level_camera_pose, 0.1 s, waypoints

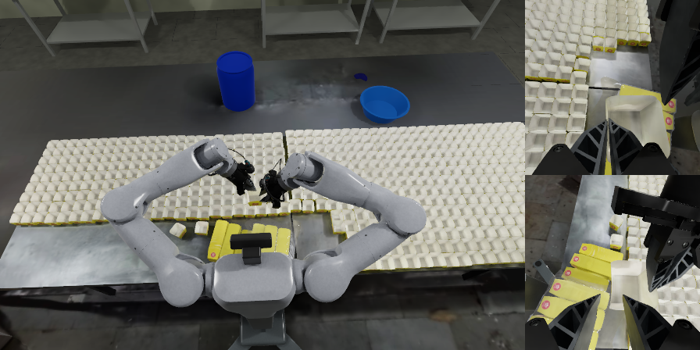R -23 902 492, -56 83 5, -7 -11 99, 21. L -57 939 546, 54 84 -6, 8 -12 -99, 1. Camera 1304, -2 84 55, 100 2 0
R494725373444583505493489599021 L486735387554584494508488401001

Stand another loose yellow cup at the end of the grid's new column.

R490731374444583505492489599022 L486735387554584494507488401000
